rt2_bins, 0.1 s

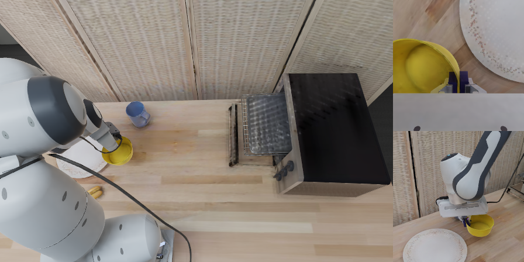R 370 176 94, -17 -18 -97, 67 70 -25, 3. Camera 0 -249 927, 46 8 -89, 4 -100 -7

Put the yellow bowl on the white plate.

0 131 139 128 128 128 128 255
